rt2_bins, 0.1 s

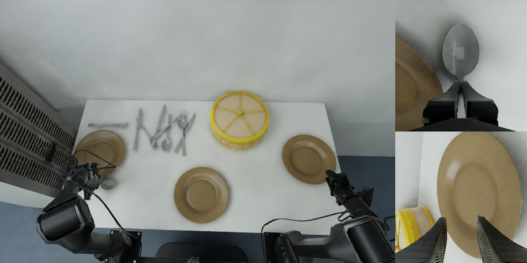R 247 -488 102, 81 10 -57, -54 -23 -81, 28. L 227 449 26, 5 19 -98, -100 2 -5, 6. Camera 12 -1 990, 43 2 -90, 1 -100 -2

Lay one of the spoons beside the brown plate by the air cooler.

0 128 128 128 128 128 128 183 128 128 128 128 128 128 255
